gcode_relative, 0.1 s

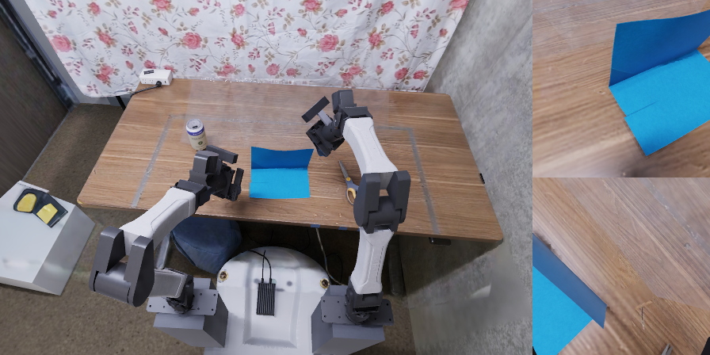R 471 -167 150, 44 33 -84, 74 -66 13, 45. L 330 141 104, 68 -34 -65, -40 -91 6, 62. Camera -189 -11 918, 57 4 -82, 6 -100 -1

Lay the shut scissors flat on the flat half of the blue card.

T1 G91 G1 X-0.6 Y-4.7 Z-3.9 A0.1 B0.6 C-1.7 S48.4
T2 G91 G1 X-4.4 Y9.2 Z1.4 A0.5 B0.5 C1.6 S73.7
